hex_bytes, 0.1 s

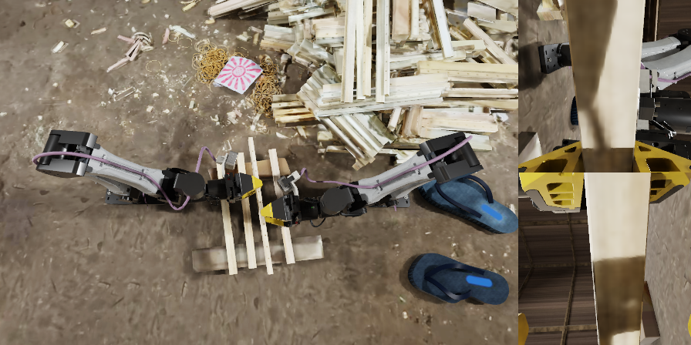R 22 823 125, -99 5 -13, 5 100 1, 91. L -1 828 208, 98 11 15, 11 -99 1, 23. Camera 1031, 0 96 28, 100 0 0

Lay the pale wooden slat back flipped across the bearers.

8017FC7FE80080080006C7FF7FF7FB80080480CE05
